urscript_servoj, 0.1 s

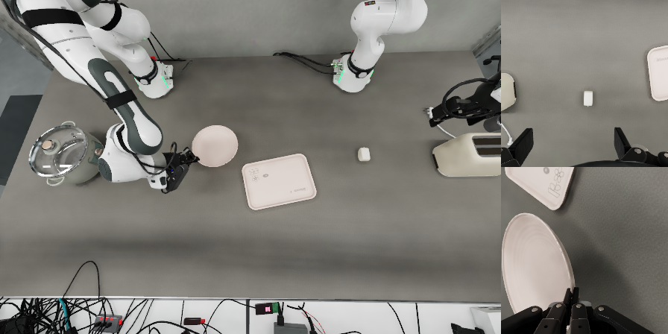R joints 9 25 8 -114 37 117 -46, 466 -232 121, -40 48 -78, 51 -59 -63, 4. L joints -4 -7 4 -103 2 93 -1, 506 530 438, -6 3 -100, -1 -100 -3, 89. Camera 798 37 937, -34 -4 -94, 0 100 -5
servoj([0.1638, 0.4354, 0.1356, -1.9904, 0.6474, 2.0481, -0.8030]) # right
rq_move(242) # right
servoj([-0.0765, -0.1212, 0.0699, -1.8040, 0.0413, 1.6196, -0.0109]) # left
rq_move(0) # left

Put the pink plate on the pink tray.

servoj([0.2047, 0.5090, 0.1573, -1.9093, 0.7062, 2.1116, -0.6877]) # right
rq_move(255) # right
